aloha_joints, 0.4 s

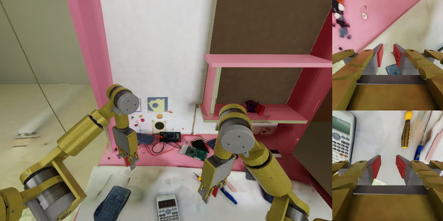R joints -52 108 -142 106 31 -139 -137, 376 -156 68, 1 1 -100, 53 -85 0, 34. L joints -144 -108 131 -69 -26 118 -15, 518 160 56, 0 -1 -100, -59 -80 0, 23. Torso joints 134. Base. Camera 55 -1 629, 85 1 -53, 1 -100 0
[-2.506, -1.883, 2.283, -1.197, -0.459, 2.057, -0.266, 0.28, -0.902, 1.876, -2.472, 1.858, 0.540, -2.420, -2.386, 0.41, 0.134, 0.000, 0.000, 0.000]

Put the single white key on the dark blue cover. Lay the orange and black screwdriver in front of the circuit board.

[-2.506, -1.884, 2.283, -1.197, -0.459, 2.057, -0.266, 0.28, -0.902, 1.877, -2.472, 1.858, 0.540, -2.419, -2.387, 0.43, 0.134, 0.020, 0.000, -0.001]
